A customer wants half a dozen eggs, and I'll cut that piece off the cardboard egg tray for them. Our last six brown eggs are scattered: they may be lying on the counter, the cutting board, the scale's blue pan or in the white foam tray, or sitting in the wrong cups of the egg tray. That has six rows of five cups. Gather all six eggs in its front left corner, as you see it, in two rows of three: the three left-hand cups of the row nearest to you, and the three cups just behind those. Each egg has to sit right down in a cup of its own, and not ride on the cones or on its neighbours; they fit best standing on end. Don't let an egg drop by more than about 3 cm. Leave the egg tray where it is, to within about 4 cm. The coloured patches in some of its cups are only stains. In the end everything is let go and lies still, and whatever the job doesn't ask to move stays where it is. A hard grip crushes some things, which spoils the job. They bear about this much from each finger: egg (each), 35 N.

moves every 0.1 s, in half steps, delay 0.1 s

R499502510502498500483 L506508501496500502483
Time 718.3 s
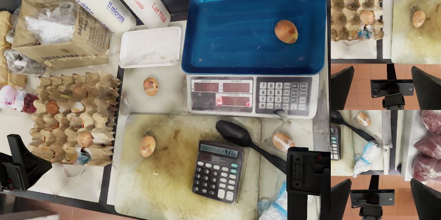C564 R521612246506589545600499490087 L384611257505588547600499491087

R498506520502496502483 L511516505494502505483
R497514547506492501490 L525538512484502504490
R493522569510486501500 L538558518478504504500
R484530582510482501500 L547570524474504505500
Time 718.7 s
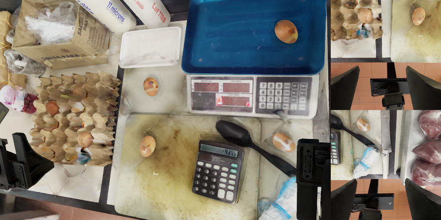C564 R522613252506587549600498491071 L388616258505591541599500488071

R478532581510478503500 L547572524472502505500
R478530581510478503500 L545568524472502505500
R481522554506482503500 L530546517482500504500
R479522556506482503500 L532548515482500504500
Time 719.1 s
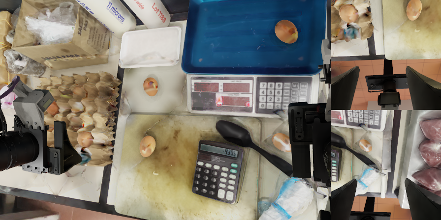C564 R521618265502584555600498499071 L395628262504597525599500485071

R478522566508480503500 L538550516482502506500
R476528581511478505500 L548564521476504504500
R478524560507482505500 L538554518480502504500
R478522560509480505500 L536552519480500504500
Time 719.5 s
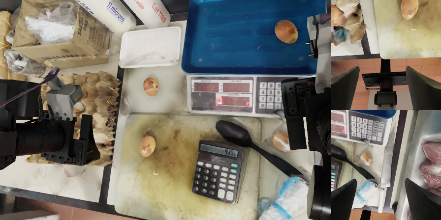C564 R520622276498581559600498506071 L401637264502599512598500482071

R477518569512480503500 L538552520480502506500
R474524581513476505500 L547562524479504506500
R474522561507480505500 L536544523484504504500
R476518565511480505500 L536540523486502503500
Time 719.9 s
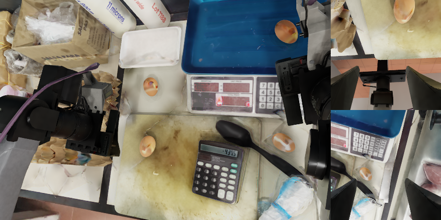C564 R519628287492579561599499514071 L407648266499600497598500480071

R475504577519480504500 L539540528486502503500
R474504587520476504500 L547554527480504504500
R474502567515480505500 L538546520484504504500
R475504569515480505500 L532540519486504503500
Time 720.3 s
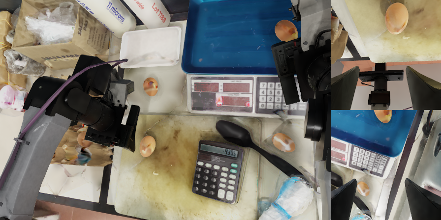C564 R518632298487575565598500521071 L412658269496599486598501478071

R474500579519478504500 L530532519488502501500
R473502591520476504500 L534540523488504501500
R474504567515480505500 L528536515490502501500
R474506567515478505500 L521526510
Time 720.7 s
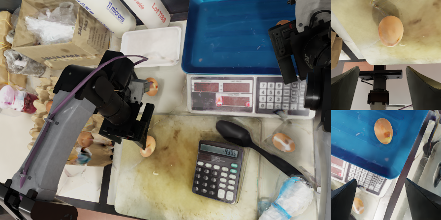C564 R517636309481570568596499528071 L415665271492597477597502476071

R473502577519478506500 L515514509500500498500
R472502587521476506500 L513510511
R472508565515478507500 L513512509
R474506557513480507500 L511510507
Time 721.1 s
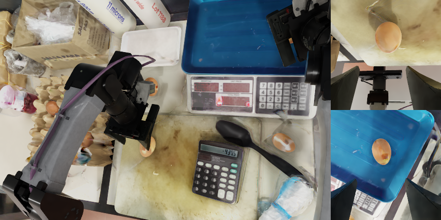C564 R516641320474566571594500535071 L416666271492597476597502476071

R475498551515482505500 L511508505
R477494551517482504500 L510506503
R476496543513484505500 L510506503
R477496536511486505500 L510506503
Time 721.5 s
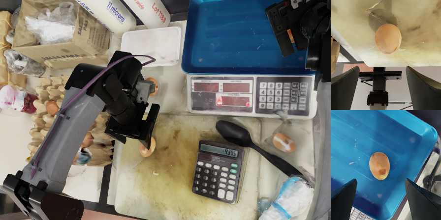C564 R515643327469562572592500540071 L416667271492597476597502476071

R479494532511486505500 L510506503
R480490524510488503500 L508502503
R482492520510490503500 L506500503
R483494516508492501500 L504498504
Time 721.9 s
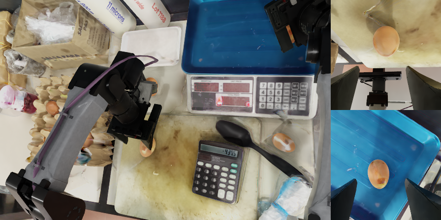C564 R514644330466560572590500543071 L417668271492597475597502476071

R485504512506492501500 L502496504
R485512510504492502500 L502496504
R484514506502492504500 L502496504
R484518502498494504500
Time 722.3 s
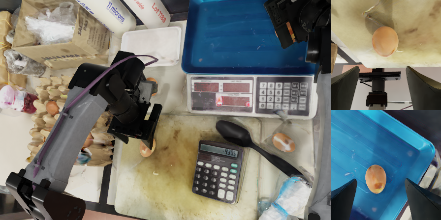C564 R514644331466558574590498543071 L417667271493597476597501476071

R484514502498494504500
R486510501500494502500
R486510501500494502500
R486512501500494502500
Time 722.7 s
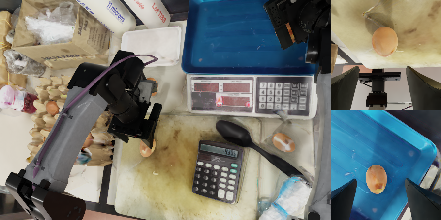C564 R514644331465558574590498544071 L417667271493597476597501476071

R486508501
R488506501
R492506501
R496506500
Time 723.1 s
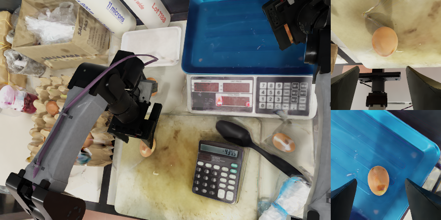C564 R512645331463557573589499546071 L417667271493597476597501476071

R500504500
hold
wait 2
R498520500498494500500 L502520502
R494534499498488500500 L504534504
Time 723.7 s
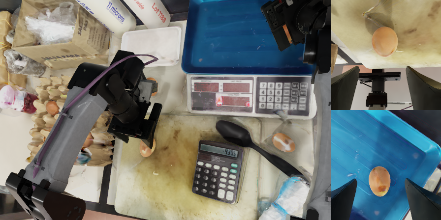C564 R512646331462558573589499547071 L418668272493597477597501476071

R494542497500486500500 L504544498
R496530496500488500500 L499538486490500503500
R500520496500494500500 L496538480488500503500
R504512500 L494534482490500503500
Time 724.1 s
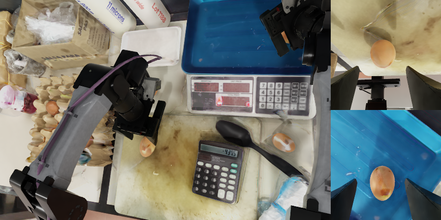C564 R510652331458558569585500552071 L419672274494598479597501476071

R504514500 L494534482492500503500
R506512499 L494532480490500503500
R506512497 L494532480490500503500
R506512497 L494530482492500503500
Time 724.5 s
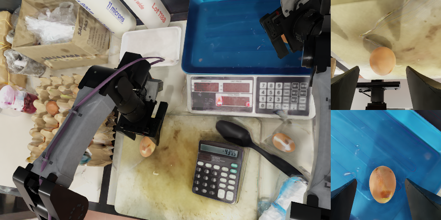C564 R510655331458558569585500552071 L419675274494598479597501476071

R506512497 L494532480492500503500
R506504499 L494526480490500503500
R506498499 L494518480490500503500
R506494499 L494514482492500503500
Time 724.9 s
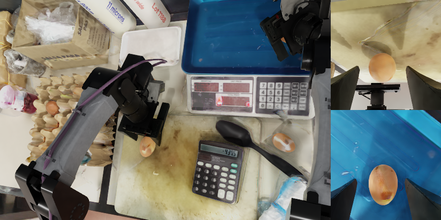C564 R510658331458558569585500552071 L419678274494598479597501476071

R506494499 L494512482492500503500
R506494499 L494512482492500503500
R506494499 L494510482492500503500
R506494499 L494510484494500503500
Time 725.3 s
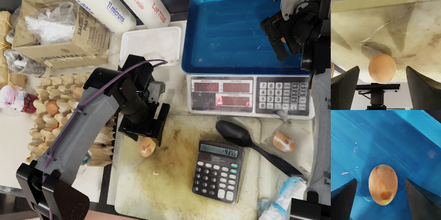C564 R510658331458558569585500552071 L419678273493597478597501476071

R506494499 L497506490
R504494500 L497502494
R502494500
R502494500
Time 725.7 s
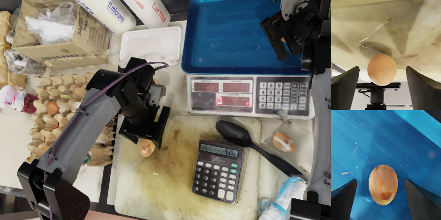C564 R510658331457558569585500553071 L418679272493597475597501476071

R502494500
R500494500
R500494500
R500494500
R500494500
R500496500
R500494500
R500494500
R500494500
R500496500
R500496500
R500496500
R500496500
R500496500
R500496500
R500496500502500500460 L500500500500500498461
R500496500502500500460 L500500500500500498461
R500496500500500500476 L500498502500500500477
R500494498500500500489 L500498502500500500489
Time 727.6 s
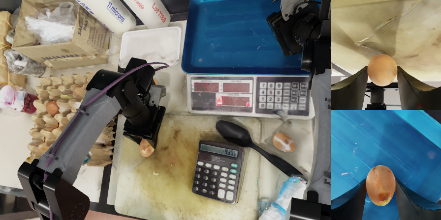C564 R510658331457558569585500553040 L418679272493597475597501476043

R500494500500500500489 L500498502500500500489
R500494498500500500489 L500500504502500498489
R500476504502500502490 L503478512506500497490
R501458508 L506456518510500497490
R492442501 L498440520520498494490
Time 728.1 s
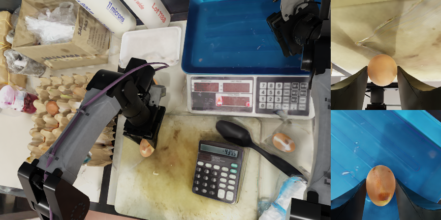C564 R510657330457560568585502553040 L418679272493597475597501476043

R484430500510500499490 L492430519525498493490
R466442477508500501490 L469418511531496493490
R448446459506502501490 L450412501535496492490
R439456454 L440420498531494493490
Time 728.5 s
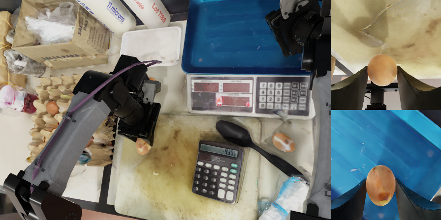C564 R508650327457558570585500553040 L417670273497599488597500477043

R431470453 L429428495532496495490
R435484450 L427436493532498495490
R436492446498506500490 L421436490530498497490
R454492462498506500490 L439446494524500498490
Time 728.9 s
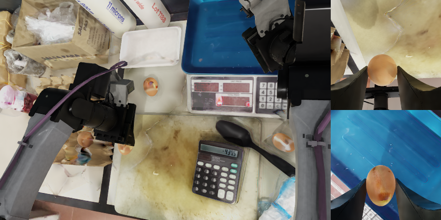C564 R496647317456557569584500554040 L406661272501600503598499482043

R454490462500506500490 L437452494524500500490
R452492459500508500490 L431456491526500499490
R440494446498508500490 L418452488530500497490
R452490463500506500490 L437454492526500497490
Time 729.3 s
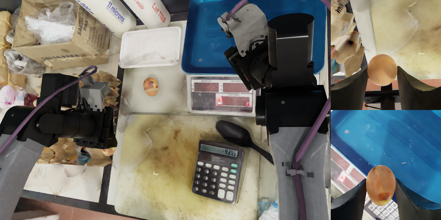C564 R488646309456558569584500554040 L396656272502599516599500485043

R454492464500506500490 L437460490526502497490
R454500460500508500490 L435470490526504495490
R443506447498508500490 L418470486528502495490
R454502462500508500490 L441470490524504496490
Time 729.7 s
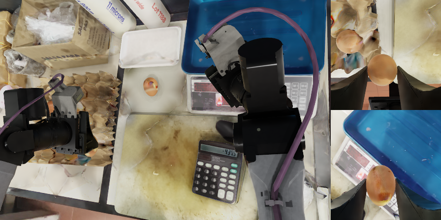C564 R479645301456558569584499554040 L384652271502596529599501488043

R458508464500508500490 L445476489526506495490
R460518462500510500490 L441482492528506495490
R449530449498508500490 L424484487530502495490
R460522464498508500490 L447482489524504498490
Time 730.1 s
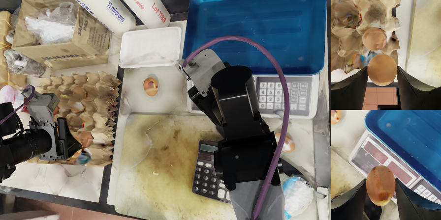C564 R471648293456558569584499554040 L372650270503591542600501491043

R462520466498508502490 L449484491524508496490
R460520464500510502490 L443486496528508495490
R447526451500510500490 L427488493534504495490
R458520462500508500490 L451486493526506497490
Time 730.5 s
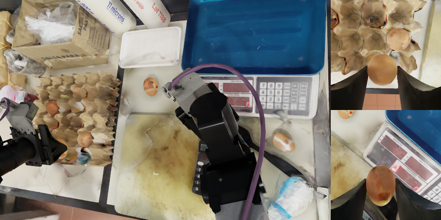C564 R463651285456558569584499555040 L360650269503585553600501493043

R462518464498510500490 L457484494526510497490
R460520462500512502490 L450484499532510497490
R447522453500510502490 L431484495536506496490
R460518466500510502490 L453484493528506497490
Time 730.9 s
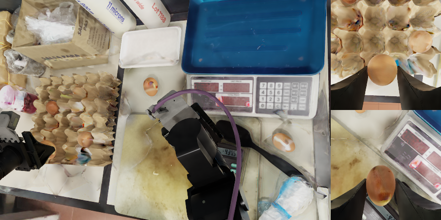C564 R454654277455558568583500555040 L349651268502577563600501495043

R465518467500512500490 L459484496528510497490
R462520464500512500490 L454486501532510497490
R449524451500510500490 L438488498534506499490
R462516466500510502490 L460496498526508495490
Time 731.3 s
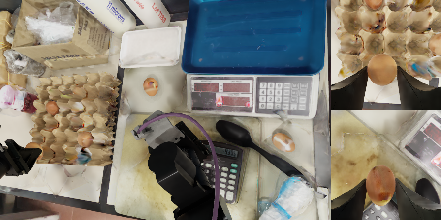C564 R446658269455558567583500556040 L337649267500567574600503497043

R465518467500512502490 L468504499523508494490
R462518466502514502490 L462508500527508493490
R453522456502512502490 L452508499529506493490
R465520467500512502490 L467508495523506492490
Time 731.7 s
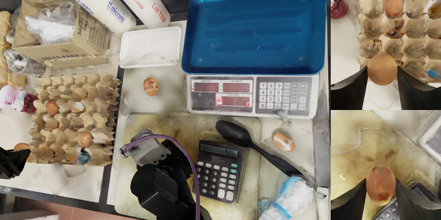C564 R438661261454558567583500556040 L328650267499557582600503498043

R476518476500514500490 L484508500521508492490
R478520482502514500490 L492506501520508494490
R478522482502512500490 L492506499518508494490
R482526486500512500490 L496510496515506492490
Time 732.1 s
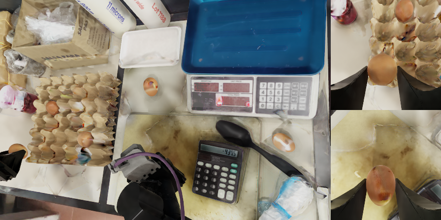C564 R432662256454557569583500555040 L324651267501549587600503498043

R489528489498512498490 L496508498514504495490
R491530491498510496490 L500506498511504493490
R493530495498510496490 L502506498507504493490
R498536498498508496490 L504510498507504493490
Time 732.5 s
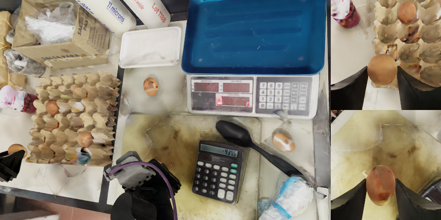C564 R430662254455556569584501554040 L322651267501545589600503497043

R500540502498508496490 L504514498505504493490
R500544500497508494490 L504516496505502493490
R500544500495506494490 L504516496503502494490
R500536500497506494490 L504510496503502494490
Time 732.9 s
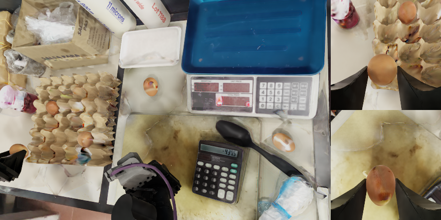C564 R430665253456556570585501553040 L322653267501544590600503497043

R502530502498506496490 L504506498503502494490
R502526502498506496490 L504504498504502496490
R502526500498506496490 L504504496504502496490
R502526502498506496490 L504504496504502496490
